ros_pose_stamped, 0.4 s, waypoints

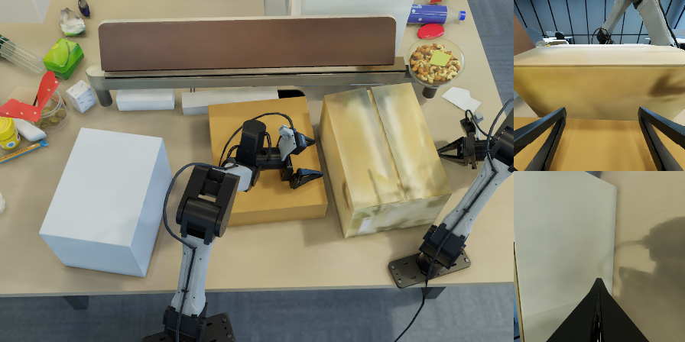R 265 -462 65, 46 79 -39, -3 -43 -90, 0. L 322 -112 118, -16 -97 -19, -99 16 2, 98. Camera -350 255 1276, 50 -16 -85, -30 -95 0
right_pose: {position: {x: 0.2646, y: -0.4617, z: 0.0653}, orientation: {x: -0.823, y: 0.138, z: -0.195, w: 0.516}}
right_gripper: {position: 0.0000}
left_pose: {position: {x: 0.3223, y: -0.1123, z: 0.1179}, orientation: {x: 0.504, y: -0.583, z: 0.410, w: 0.489}}
left_gripper: {position: 0.0982}

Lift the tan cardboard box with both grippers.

right_pose: {position: {x: 0.2659, y: -0.4388, z: 0.0658}, orientation: {x: -0.823, y: 0.139, z: -0.196, w: 0.514}}
left_pose: {position: {x: 0.3163, y: -0.1327, z: 0.1202}, orientation: {x: 0.503, y: -0.582, z: 0.413, w: 0.488}}
